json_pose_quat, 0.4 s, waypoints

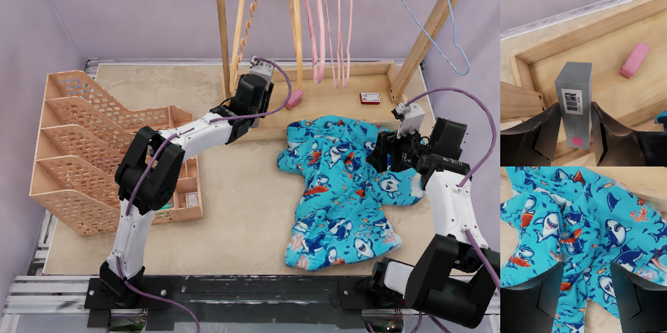R 318 -321 145, 72 36 -59, 37 -92 -11, 60. L 518 -4 113, 87 -20 -44, -27 -96 -10, 36. Camera -159 9 961, 47 0 -88, 0 -100 0
{"right": {"position": [0.318, -0.321, 0.145], "rotation": [0.133, -0.881, -0.145, -0.431], "gripper": 0.060}, "left": {"position": [0.518, -0.004, 0.113], "rotation": [0.032, 0.838, -0.142, 0.527], "gripper": 0.036}}

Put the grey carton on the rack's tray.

{"left": {"position": [0.549, -0.007, 0.084], "rotation": [0.010, 0.862, -0.126, 0.491], "gripper": 0.024}}
